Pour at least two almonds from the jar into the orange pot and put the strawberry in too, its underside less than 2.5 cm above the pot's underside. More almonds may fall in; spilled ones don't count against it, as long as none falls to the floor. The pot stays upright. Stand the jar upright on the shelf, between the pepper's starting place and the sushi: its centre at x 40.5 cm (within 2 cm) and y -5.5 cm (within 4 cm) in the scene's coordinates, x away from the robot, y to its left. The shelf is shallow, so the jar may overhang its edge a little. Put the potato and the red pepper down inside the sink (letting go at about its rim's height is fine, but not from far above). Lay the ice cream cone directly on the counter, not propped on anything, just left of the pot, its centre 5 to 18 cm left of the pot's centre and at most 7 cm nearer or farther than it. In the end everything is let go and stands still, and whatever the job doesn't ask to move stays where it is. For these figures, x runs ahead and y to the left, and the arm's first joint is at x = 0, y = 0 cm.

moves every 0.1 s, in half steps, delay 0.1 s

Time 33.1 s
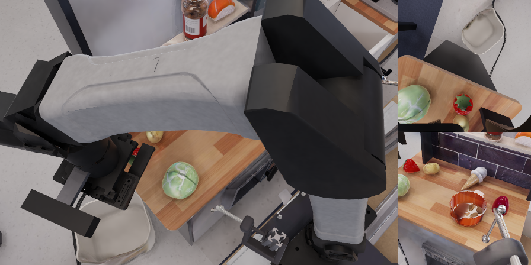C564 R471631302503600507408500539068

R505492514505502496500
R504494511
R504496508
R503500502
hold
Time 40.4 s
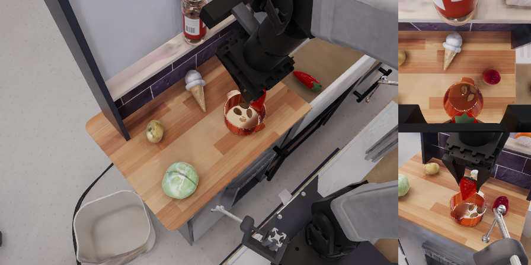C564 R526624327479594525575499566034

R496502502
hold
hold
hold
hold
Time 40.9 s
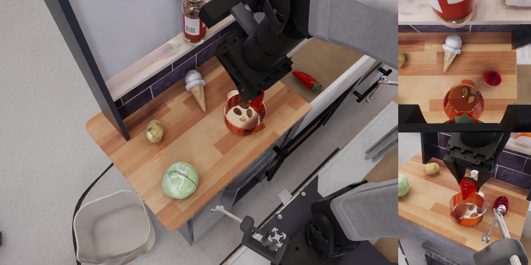C564 R525624327478594526576500565034

R494510511503498502490
R487522521508498503490
R484542525508498503490
R484556525508500503490
R489558519504500501490
R491552516
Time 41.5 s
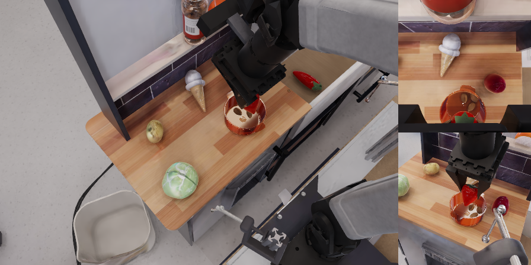C564 R524632329478594526576500565034

R494540508503500500490
R499534502500498500490
R499520502501498498514
R498510503503498500514
R495500506503498500513
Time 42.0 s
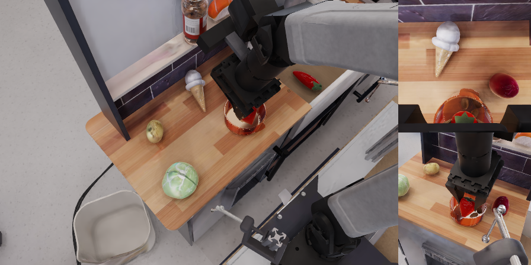C564 R525640328478595524576501565046

R495498506
R496498505
R496498505
R498498503
R498498503
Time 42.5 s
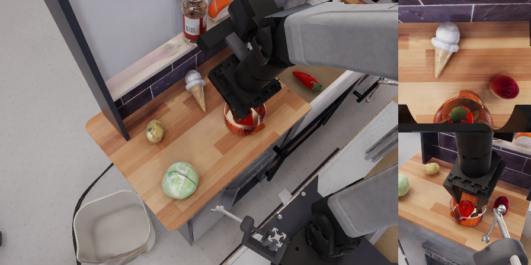C564 R524641329478594525576501565046

R498496503
R499496504
R499496504
R501496506
R501496506
R499496504
R500498503
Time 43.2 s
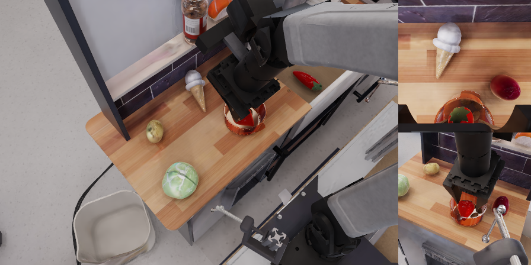C564 R524640329478594525576501565046

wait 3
R507492488496500499500
R513482475491500496500
R516454472492502497500
R516426475494502498500
R496412489510506507525
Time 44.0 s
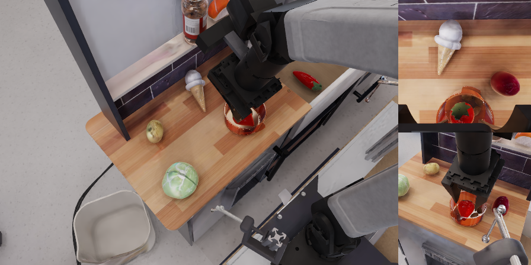C564 R525638327479595522576501565046

R476414502519510514525
R443446500529516524515
R414470499536518532500
R382490488546520542500
R367502479550522550500
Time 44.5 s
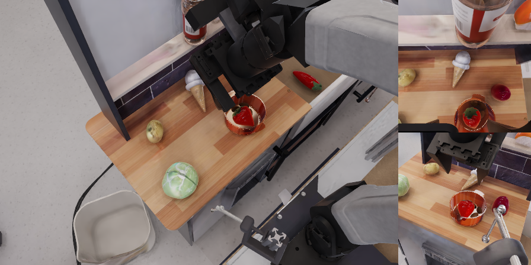C564 R515625327469586539577499564072

R365506470549520551500
R369504473548518553500
R392504478540516544500
R413506480531512535500
R447514484517508520500
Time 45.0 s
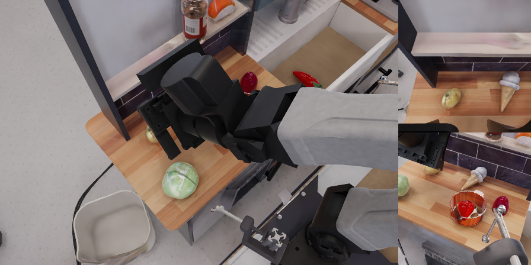C564 R490631315451566557575500566072

R475522484508504509500
R496518492505506504500
R504512498503506502500
R510510500500506503500
R510510500
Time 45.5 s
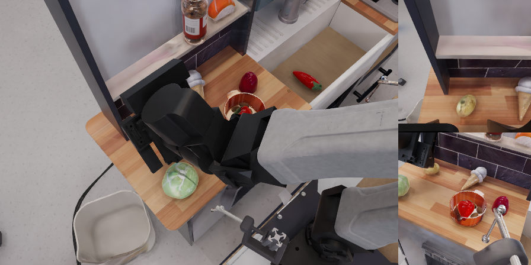C564 R484633312447560561576500566072

R511512498
R511512498
R511512498
R506506499
hold
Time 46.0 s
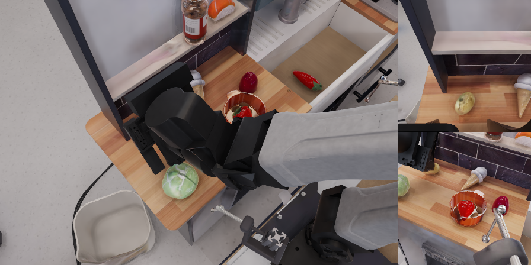C564 R485634312448560561576500564072

hold
hold
hold
hold
R484496511504498505500
R467490521506496509500
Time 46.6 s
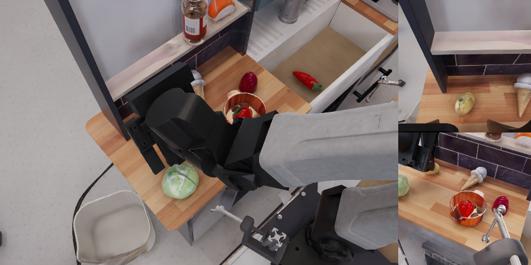C564 R485634312448559561577501564072

R458510534506496509500
R454528543505496506500
R458534541502496504500
R460524535502496504500
R459506529502494507500
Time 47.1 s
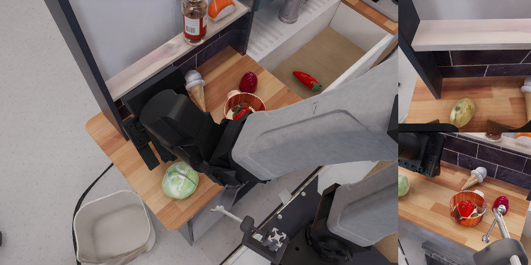C564 R482644317450561562578499563072

R459496525502494507500
R466494520502494507500
R472496514502494504500
R481502509500494500500
R488506506
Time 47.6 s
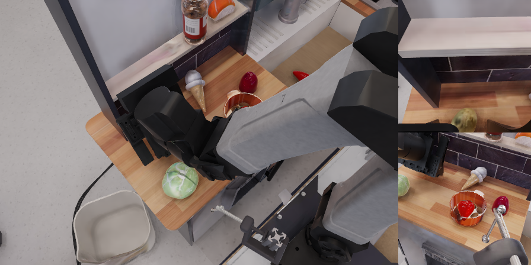C564 R479645320449559563578500563072

R488504506500496500460
R488500506499496502460
R486498505499496502460
R488498503500496500463
R488498503500496500468
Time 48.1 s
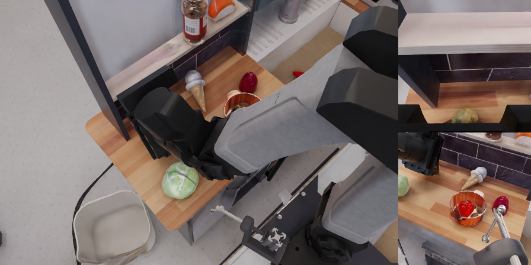C564 R479646320450560562578500563033

R488496503500496500468
R488496503500496500468
R500496497496496495490
R512498491494496491490
R524478491492496487490
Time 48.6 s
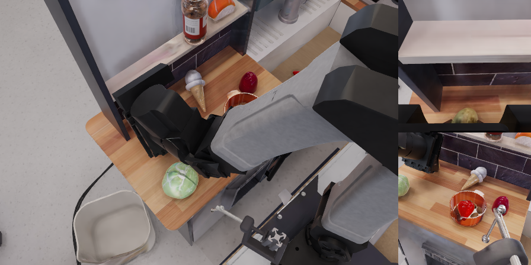C564 R477645321448560562577500564033

R532456491492496487490
R532426504496498495490
R531414513500498500490
R529434514502500501490
R526456512502500501490
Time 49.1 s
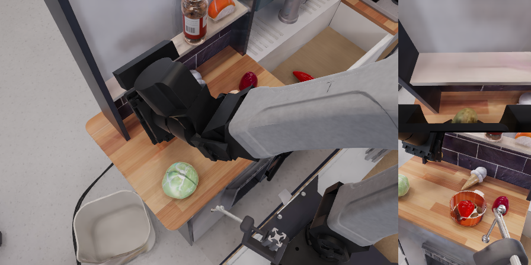C564 R481633323448559562577500564033

R520484500
R515496493
R509498492
R508498493
R508496493
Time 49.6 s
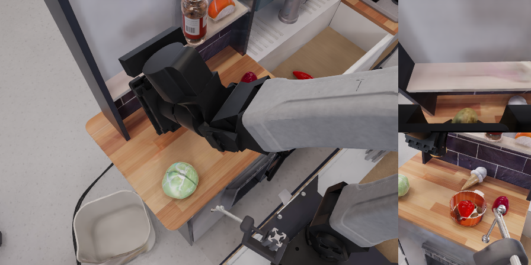C564 R483630324448559562577500564033

R506494495
R504496498
hold
hold
hold
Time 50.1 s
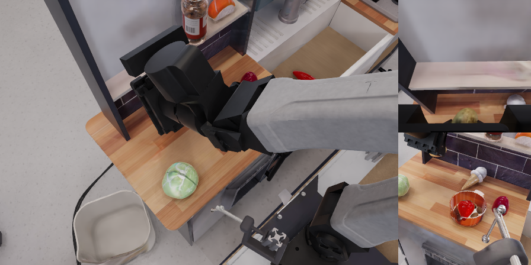C564 R483629324448559562577500564033

hold
hold
R513506499495506496490
R527510500491510496490
R558510508485522494490
R582506513482530494490
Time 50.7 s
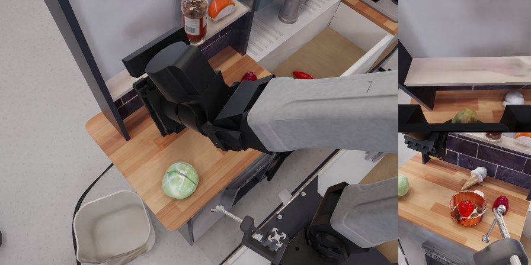C564 R487630324452563561578500562033

R612498523479544495490
R631500527476550495490
R646502538474558495490
R650504543472560497490
R644506554474562498490
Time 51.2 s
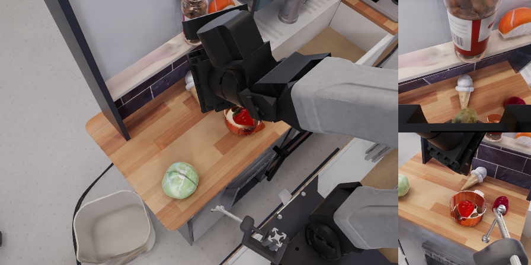C564 R513629334477571567595503530033

R637506564477562501490
R630516573479564502490
R628532579477566501490
R623544583477564501490
R619548588478564499490
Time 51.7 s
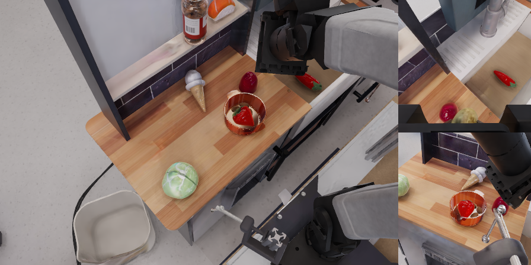C564 R540631349504579561599504489033

R602552588487552501490
R589558585494544498490
R561574559500528497490
R537584544504516498490
R519574521501508498490
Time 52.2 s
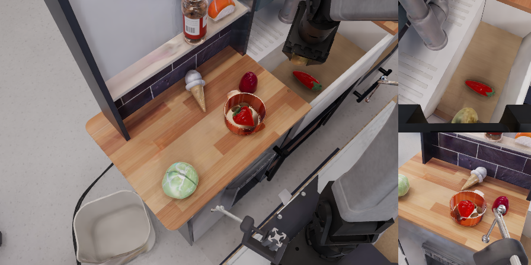C564 R558645364520585548592501460033

R511564506498506499490
R508542499498506499524
R507528498501504498524
R506520499501504498523
R506518499501504498505
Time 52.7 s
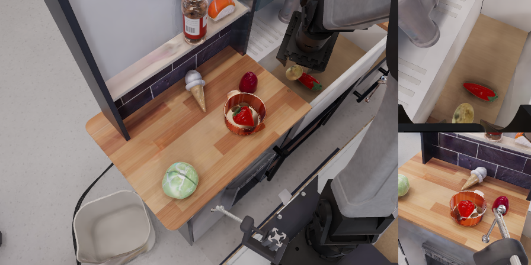C564 R559650364521586547591500460054

R507518498
R507518498
R506516495
R505512494
R504504498
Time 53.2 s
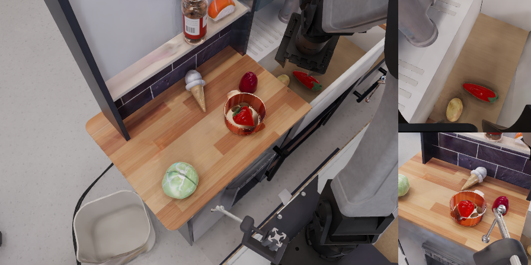C564 R559652364521586547591500459057

hold
hold
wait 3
R498492489496500499500
R498486479492500501500
R493456472492498501500
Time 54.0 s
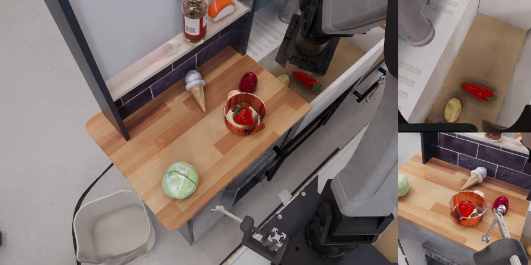C564 R560653364522586546591499458057

R490424470493496500500
R466382482510480503518
R444354498526466505518
R402354498545442506510
R367374484552420506500
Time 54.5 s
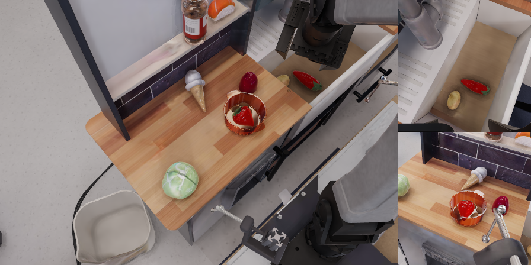C564 R558637361520583553593501463076

R341416460555406506500
R333438457558402505500
R335452458562402506500
R334454459567404507500
R348468463566412509500
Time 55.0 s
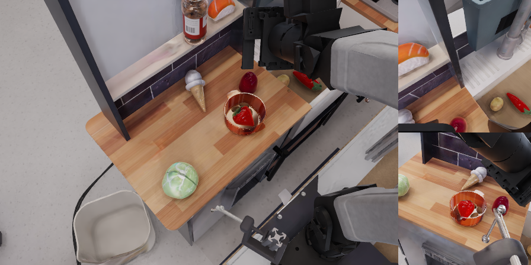C564 R530626351481562576598508517075

R363480464560422509500
R392496468548438508500
R411508472537448507500
R441516476522464504500
R459518478510474500500
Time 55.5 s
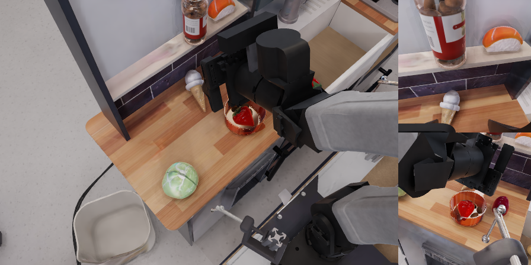C564 R511633342449545574583503556075

R471500486509482502500
R476490492509486502500
R480488493508488503500
R484492491506488502500
R486496489504490501500
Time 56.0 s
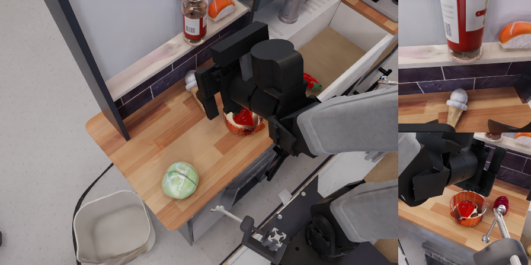C564 R508635341446543572580501560075

R487498488503490500500
R487498491500492500500
R492496494500494500500
R497496498
R498496499
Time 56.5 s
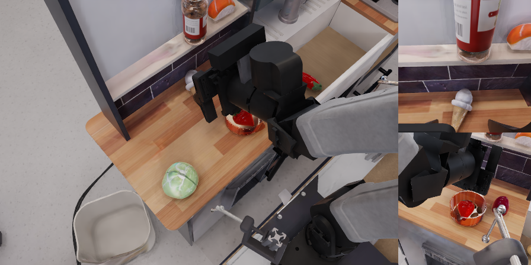C564 R507635339443542570578501563075

hold
hold
hold
hold
hold
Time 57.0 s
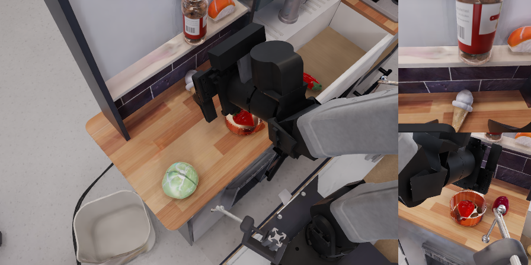C564 R507634339442541570577500563075

hold
hold
hold
R498496503
R498496503
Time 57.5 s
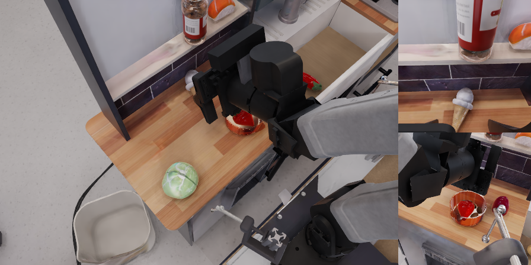C564 R507635339442543570577501564075

R489488519508502503500
R480482537514502508500
R466498552512502507500
R458516564511504506500
R460524558506502505500
R466524550506504505500
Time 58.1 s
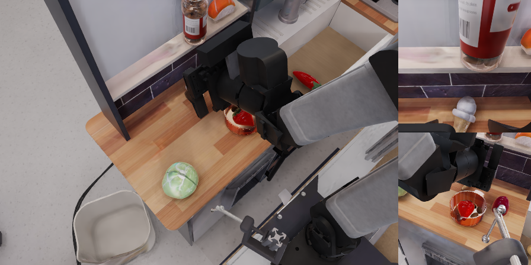C564 R502639344441542569576500565075

R480520535505504504500
R485520524503504502500
R494512515502504501460
R498504513503504502460
R499498512503504502460
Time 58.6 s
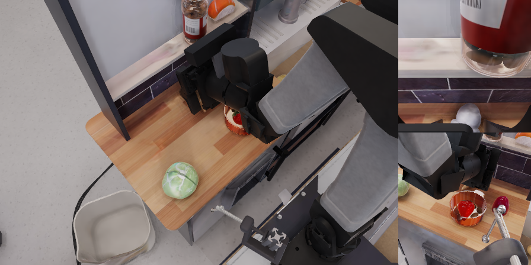C564 R498644348441544568575500566051

R500498510503504502461
R500500510503506502463
R500500510503506502463
R501500508503504502463
R507500500497504498490
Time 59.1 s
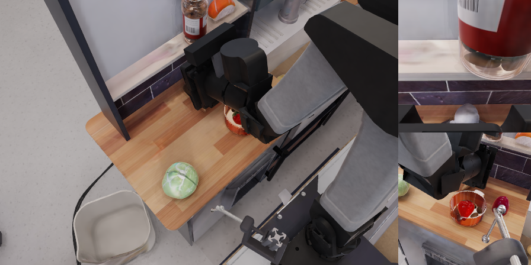C564 R498644349441542569576500565038

R513500489489504494490
R513476475489504494490
R512450459492504494490
R502436460500500500490
R498448462503498502490
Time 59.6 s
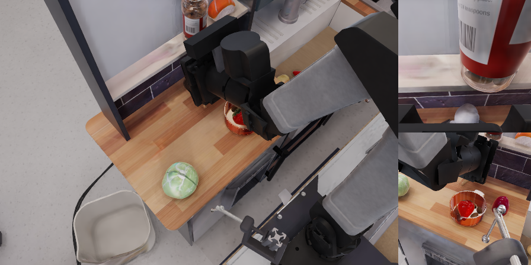C564 R498636347442541570577500563038

R507492468
R517524470489500492490
R519534474487502491490
R518530476489500492490
R515524479490500493490
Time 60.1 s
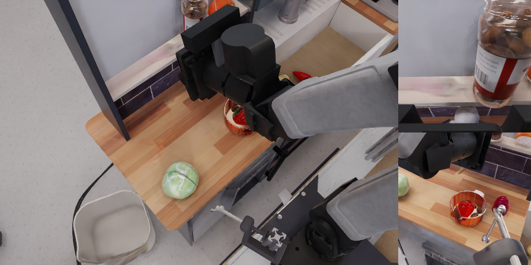C564 R496630345441537571577500564038

R514522481492500494490
R512518484494500495490
R507510490
R502504497
hold
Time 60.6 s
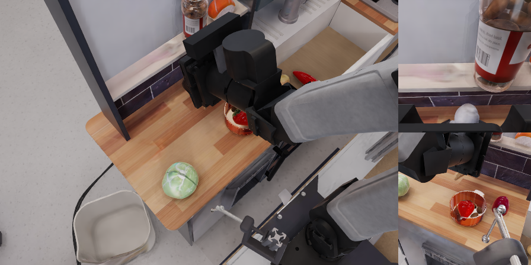C564 R498633343442542570577500564038

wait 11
R488494489500486503490
R479492477502472504490
R469492455504450508490
R463490436506430509490
R464492417508412513490
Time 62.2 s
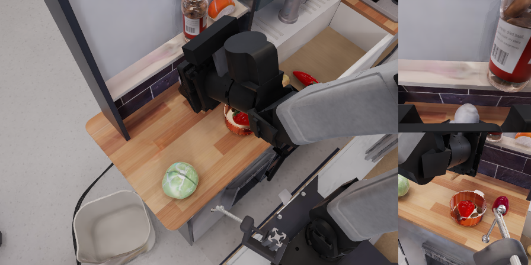C564 R496633339433541562568501573038

R464490404509400514490
R467492393510394517490
R470496386507390518490
R475506392504398515490
R480508406501408513490
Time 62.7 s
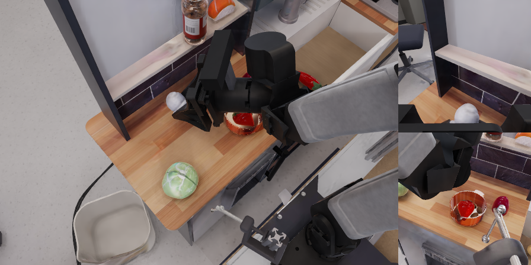C564 R491632324407533519520500598038

R479506440503428512490
R482506467506448512490
R489522484501470508490
R496532495499486504490
R498530499496494502490
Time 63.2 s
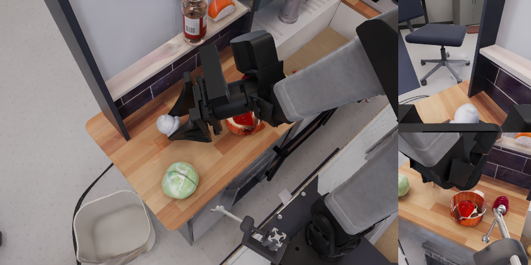C564 R488636316405529486485498599038

R499520502
R499512502499496504490
R500512497
R501510496496496502523
R501504496496496502523
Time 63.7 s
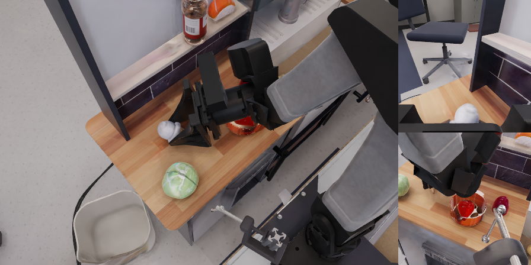C564 R488641316406530485485500599038

R501502496498496503523
R501502496498496503505
R501502496
R501502496
hold
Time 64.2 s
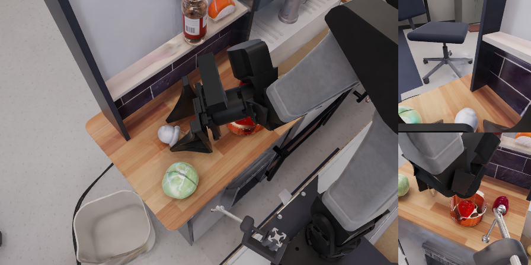C564 R488641315406529485484500599060

hold
hold
R502498504
R500498503
hold
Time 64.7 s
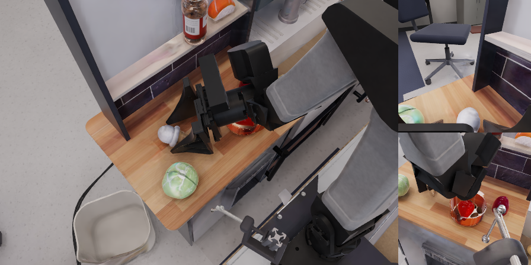C564 R488641315406528483483500598060

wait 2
R513498489494498495500
R527496477488496493500
R544480480491498488500
R553464485497498488500
R563460502513502475514
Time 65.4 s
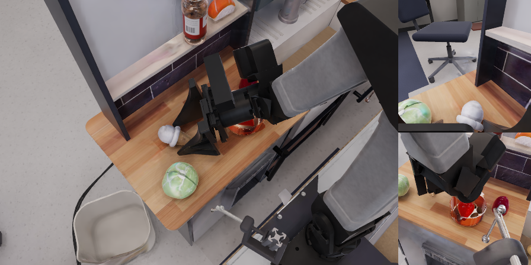C564 R492640314407531482483504598060

R573472512526502462514
R594484524544508440508
R616494538557512423500
R631488552570518412500
R639480565579520407500
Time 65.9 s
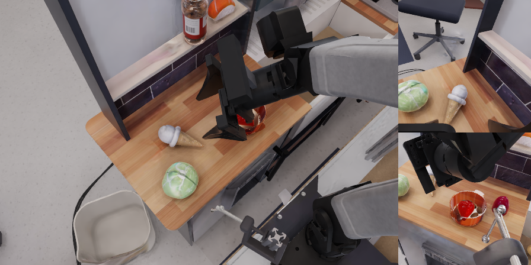C564 R505631321416554498486481597075

R636472565579522409500
R627464564578522414500
R605468550565518429500
R584476534553514442500
R559498514530510460500
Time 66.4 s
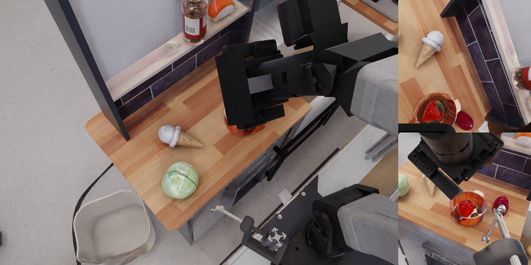C564 R525621333450575542478441578075

R539506501517506473500
R520506500511504486500
R513504499507502490500
R508504499506502492500
R506502499505502494500
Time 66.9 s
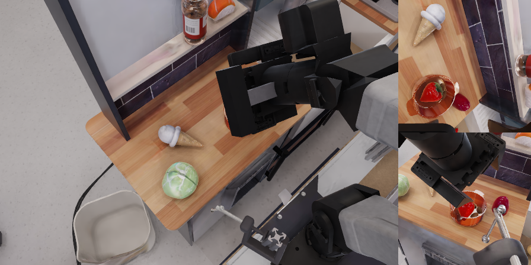C564 R529622333458577548474439575075

R506502499504500495500
R506502499
R504502501
hold
hold
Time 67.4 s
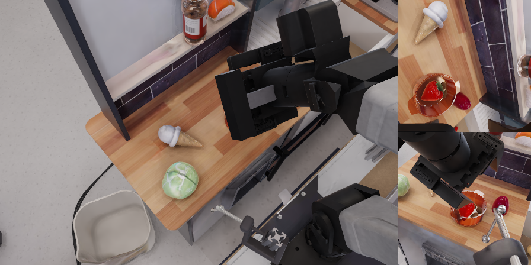C564 R529622333459577548473439574075

hold
hold
hold
hold
hold
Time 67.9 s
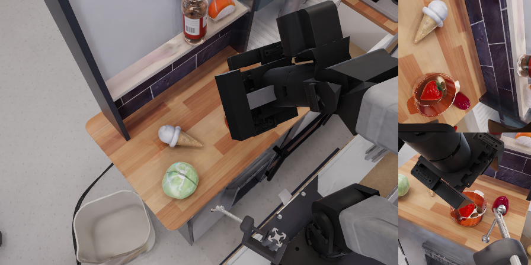C564 R529622333459577549472439574075

hold
hold
hold
hold
hold
